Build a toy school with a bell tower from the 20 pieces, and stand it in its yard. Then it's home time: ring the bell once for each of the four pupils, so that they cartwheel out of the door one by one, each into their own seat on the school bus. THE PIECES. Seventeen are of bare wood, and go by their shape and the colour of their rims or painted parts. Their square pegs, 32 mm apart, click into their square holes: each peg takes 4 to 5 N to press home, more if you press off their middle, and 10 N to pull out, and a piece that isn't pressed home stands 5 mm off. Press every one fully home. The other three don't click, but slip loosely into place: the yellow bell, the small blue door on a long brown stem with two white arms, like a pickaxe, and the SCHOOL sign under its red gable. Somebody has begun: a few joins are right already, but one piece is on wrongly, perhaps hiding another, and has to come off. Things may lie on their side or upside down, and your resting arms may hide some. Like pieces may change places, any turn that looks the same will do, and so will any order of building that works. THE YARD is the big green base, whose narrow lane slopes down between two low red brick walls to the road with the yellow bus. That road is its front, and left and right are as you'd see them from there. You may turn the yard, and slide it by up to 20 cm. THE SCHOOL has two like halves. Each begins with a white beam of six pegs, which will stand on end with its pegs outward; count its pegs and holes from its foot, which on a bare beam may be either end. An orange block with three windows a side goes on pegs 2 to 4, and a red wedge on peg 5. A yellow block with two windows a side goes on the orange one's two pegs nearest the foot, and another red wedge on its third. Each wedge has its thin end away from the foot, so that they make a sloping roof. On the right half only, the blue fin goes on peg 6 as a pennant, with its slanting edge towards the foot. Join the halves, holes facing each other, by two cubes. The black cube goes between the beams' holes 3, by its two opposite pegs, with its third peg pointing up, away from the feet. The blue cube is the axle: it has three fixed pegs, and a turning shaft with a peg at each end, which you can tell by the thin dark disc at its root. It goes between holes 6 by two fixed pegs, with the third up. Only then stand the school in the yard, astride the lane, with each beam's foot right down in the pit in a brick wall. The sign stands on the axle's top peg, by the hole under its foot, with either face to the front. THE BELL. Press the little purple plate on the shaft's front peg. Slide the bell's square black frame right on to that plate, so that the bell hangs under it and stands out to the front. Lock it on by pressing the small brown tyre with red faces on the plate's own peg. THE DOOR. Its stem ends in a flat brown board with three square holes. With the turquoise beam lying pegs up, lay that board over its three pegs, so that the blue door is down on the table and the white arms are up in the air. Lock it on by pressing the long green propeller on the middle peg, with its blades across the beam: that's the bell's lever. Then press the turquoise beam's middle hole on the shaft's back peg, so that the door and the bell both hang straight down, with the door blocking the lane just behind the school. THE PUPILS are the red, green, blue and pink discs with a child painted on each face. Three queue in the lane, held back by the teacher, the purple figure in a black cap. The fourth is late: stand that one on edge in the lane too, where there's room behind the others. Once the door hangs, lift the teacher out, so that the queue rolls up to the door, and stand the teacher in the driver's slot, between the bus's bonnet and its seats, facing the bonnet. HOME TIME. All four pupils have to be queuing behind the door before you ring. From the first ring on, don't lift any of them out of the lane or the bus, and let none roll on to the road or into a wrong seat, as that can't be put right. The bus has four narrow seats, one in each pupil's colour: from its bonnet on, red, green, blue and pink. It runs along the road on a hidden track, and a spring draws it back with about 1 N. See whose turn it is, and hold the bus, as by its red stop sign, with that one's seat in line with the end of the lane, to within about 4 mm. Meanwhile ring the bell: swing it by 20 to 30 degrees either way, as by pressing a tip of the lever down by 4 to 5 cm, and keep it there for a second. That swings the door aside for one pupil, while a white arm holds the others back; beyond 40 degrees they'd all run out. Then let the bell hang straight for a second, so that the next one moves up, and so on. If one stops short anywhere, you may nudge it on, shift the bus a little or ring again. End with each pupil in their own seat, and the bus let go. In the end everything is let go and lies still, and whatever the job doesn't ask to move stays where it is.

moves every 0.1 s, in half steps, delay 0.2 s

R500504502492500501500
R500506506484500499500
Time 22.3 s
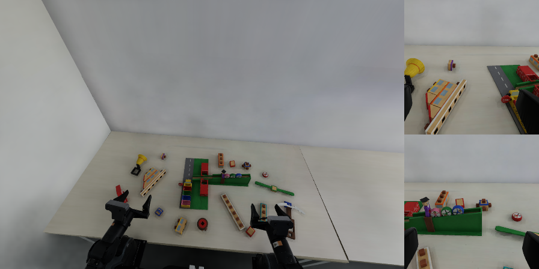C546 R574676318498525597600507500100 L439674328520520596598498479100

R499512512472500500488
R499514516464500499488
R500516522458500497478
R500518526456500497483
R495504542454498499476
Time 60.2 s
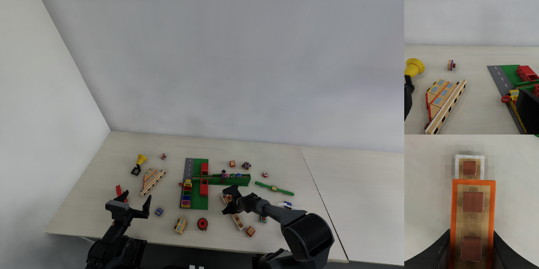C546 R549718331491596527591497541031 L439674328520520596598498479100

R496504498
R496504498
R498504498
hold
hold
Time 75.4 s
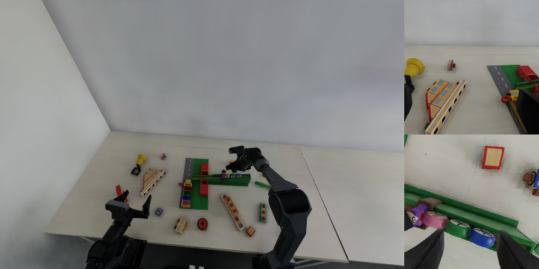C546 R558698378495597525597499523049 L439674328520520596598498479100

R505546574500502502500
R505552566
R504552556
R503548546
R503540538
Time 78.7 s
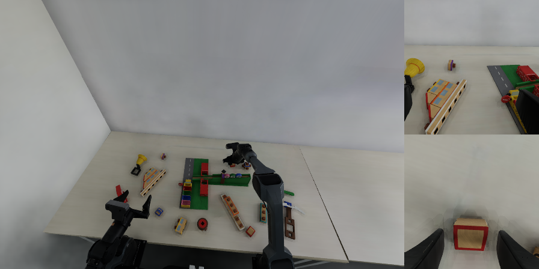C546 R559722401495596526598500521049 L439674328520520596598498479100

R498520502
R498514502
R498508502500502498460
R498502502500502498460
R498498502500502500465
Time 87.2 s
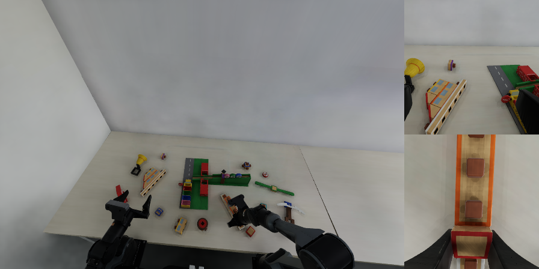C546 R553718318490597524591499542030 L439674328520520596598498479100

R502510496
R502510496
R502508494
R502506494
R502506494
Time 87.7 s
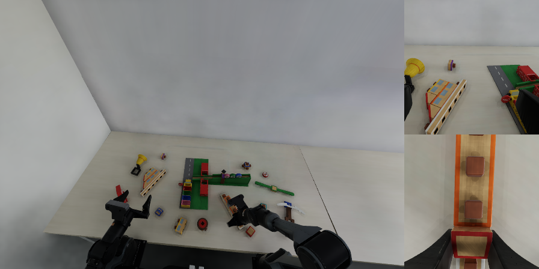C546 R553719318490596524591499542030 L439674328520520596598498479100

R502506494
R502506494
R502504494
R502502494
R502502496
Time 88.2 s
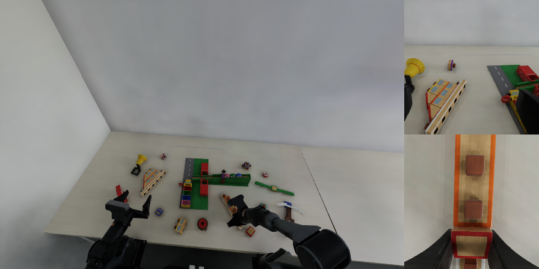C546 R553720318490596525591499542030 L439674328520520596598498479100

R504502496
R502502496
R502502496
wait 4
R502502498498500500508
R502504496
R504506494
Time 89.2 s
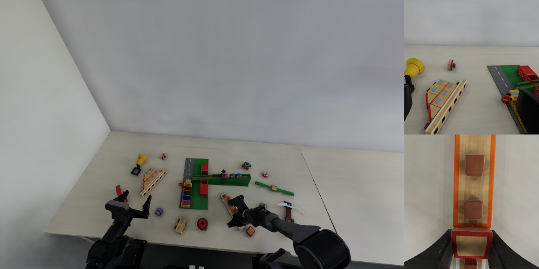C546 R553720318490597524591499542030 L439674328520520596598498479100

R505508492496500498500
R505510490
R507512487
R507514485494500498500
R509516483492500497500
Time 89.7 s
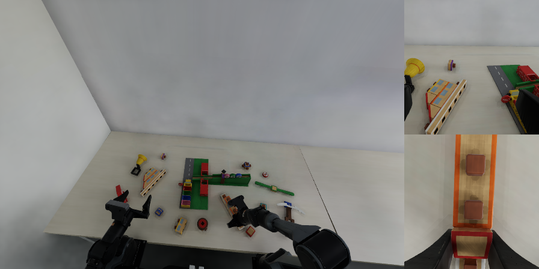C546 R553720318489596524591500542031 L439674328520520596598498479100

R509514483492500497500
R509512483492500497500
R509512483492500497500
R509512483492500497500
R507510483494502496500
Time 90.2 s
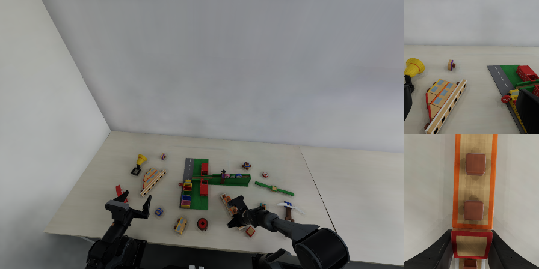C546 R553721318489596524590500543031 L439674328520520596598498479100

R507510485494502496500
R507508485494502498500
R507508487
R505504492
R504504494
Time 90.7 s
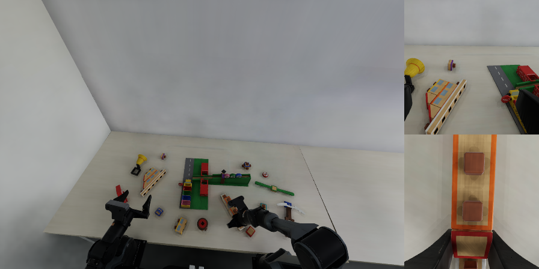C546 R554721317489597524591500542031 L439674328520520596598498479100

R502502494
R502502494
R502502496
R502502496
R502502496
R502502496
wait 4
R500500498
R500500500
R500500502500500502500
R498498502
R498498502502500502520
R498498502502500502520
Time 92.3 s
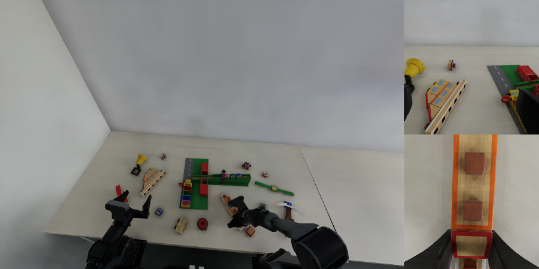C546 R554721317489597523591501542031 L439674328520520596598498479100

R495494510506500502511
R485482541517500507500
R483480543519502507500
R487482537516502505500
R490488525510502503500
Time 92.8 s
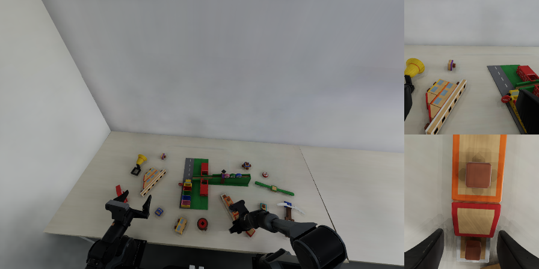C546 R555724313491598517590501543050 L439674328520520596598498479100

R495488512506500502500
R498486504
R500490500
R500496496
R501500492
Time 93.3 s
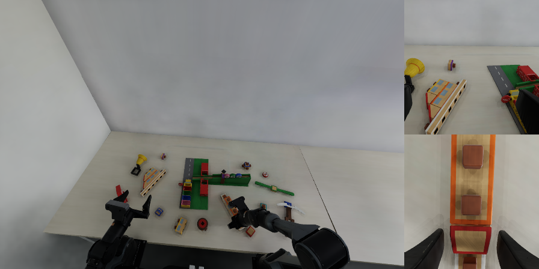C546 R554721317489597523591500541050 L439674328520520596598498479100

R501502492
R501502492
R501502492
R501502492
R502500496
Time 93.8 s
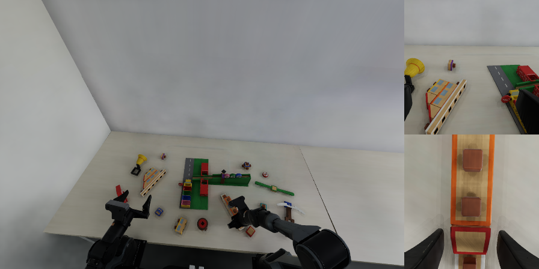C546 R554721316489597523591500541050 L439674328520520596598498479100

hold
hold
hold
hold
R502482496 L502502504492500503500
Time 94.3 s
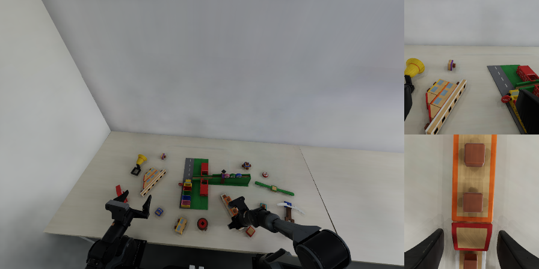C546 R554721316490597522591500542050 L439674328520520596598498479100

R504464494 L503506508484500503500
R504440494504500502500 L505508514474502506490
R504426494506500504500 L505510518466502506490
R504444496506502504500 L505508514472502506495
R499444510515502507500 L505510518470502506487
R493436521523502510500 L510516521466502506488
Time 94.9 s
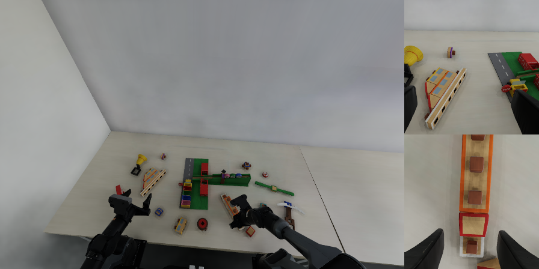C546 R554709315487596526590501543050 L440676330520536591598499479090

R494446523521502509500 L507514518470502506495
R492440525525502510500 L517520517468504502487
R492432525529502512500 L525526518462506503487
R493448519523500510500 L521520513472506500494
R495450516521500511500 L531524508470506500500
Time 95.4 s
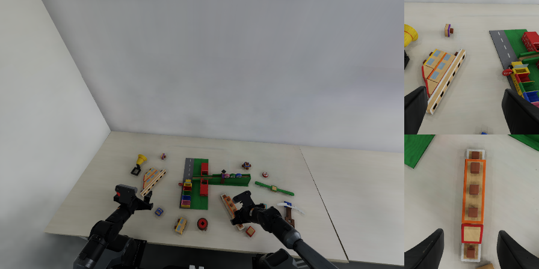C546 R552697319481589542590500543050 L442680334521557580597497477066

R495448514523500510500 L542532505464510499500
R495460512517502509500 L558542500456510499500
R497478508508502505500 L568546493454512499500
R496492504 L571546481456510501500
R498496504 L570546473460508505500
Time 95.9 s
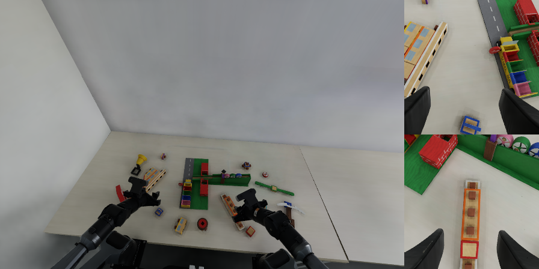C546 R552689322476582552590499543050 L452687335526575560595490471066

R498496504 L556538474468506506500
R498496504 L552536468472504508500
R498496504 L553538460475506510500
L559540454475506512500
L555542452479504516500
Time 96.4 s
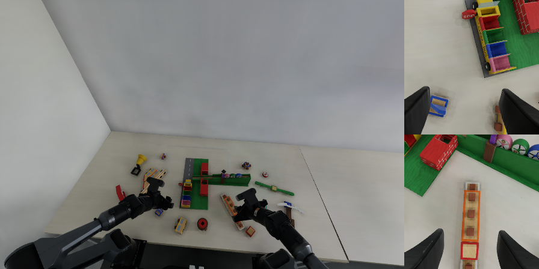C546 R551688322476582553590499543050 L465696328527588539593486467066

L552542448483504517500
L548542446485502517500
L543542451489502517500
L533540458493500517500
L526536464497500514500
